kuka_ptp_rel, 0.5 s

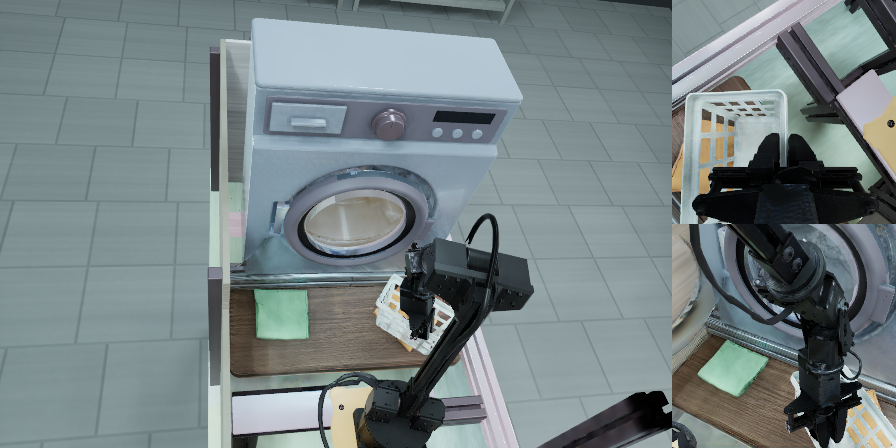R joints -17 6 50 -21 51 -56, 157 -98 120, -33 -22 -92, -79 59 15, 7. Camera -201 250 915, 58 -22 -79, -13 -98 18

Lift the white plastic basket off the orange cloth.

PTP_REL {A1 -0.11, A2 5.23, A3 -7.51, A4 16.38, A5 13.22, A6 1.22}
GRIP(0.0)
